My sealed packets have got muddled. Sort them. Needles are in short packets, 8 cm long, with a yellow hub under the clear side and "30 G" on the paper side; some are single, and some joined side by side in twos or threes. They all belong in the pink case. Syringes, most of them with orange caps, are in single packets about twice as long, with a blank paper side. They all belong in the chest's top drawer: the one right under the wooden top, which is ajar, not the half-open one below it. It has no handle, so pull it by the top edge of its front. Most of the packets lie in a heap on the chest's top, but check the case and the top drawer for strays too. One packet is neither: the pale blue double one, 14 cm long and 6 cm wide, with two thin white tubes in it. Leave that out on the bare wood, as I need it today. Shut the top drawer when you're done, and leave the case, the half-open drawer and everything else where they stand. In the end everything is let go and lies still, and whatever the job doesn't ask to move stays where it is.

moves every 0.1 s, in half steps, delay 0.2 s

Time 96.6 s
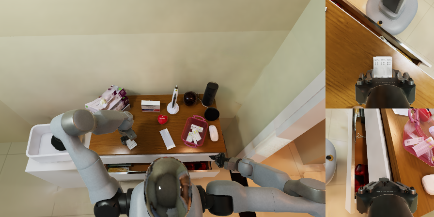C559 R584826357451574546509452587000e649700272 L454808371500600500422500438055e421658327

R503496510 L503412505e473472444
R503496510 L502440503e475488461
R503496510 L503472501
R503496510 L502488503
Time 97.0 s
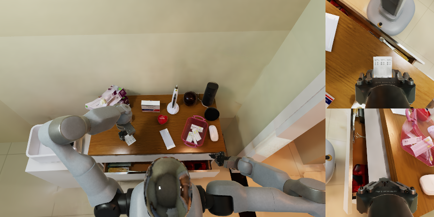C559 R584826358451574547509452587000e649701272 L454791371500600500422500438055e418652317

R504496507
R503498505
R503498505
R503498505
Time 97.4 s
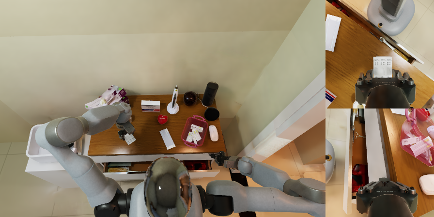C559 R584826359451574547510451587000e649700272 L454789371500600500422500438055e418651315

R503498505
R503498505
R503498505
R510490478 L527496502501504497500
R517482450 L552490506501506495500
R531448428497500499540 L596484513502510492500
R538416419496500500540 L625480519503512489500
R546392449499500498540 L640480524503514486500e528518544
R544386472497500499540e423374469 L640484524503514486500e524528548
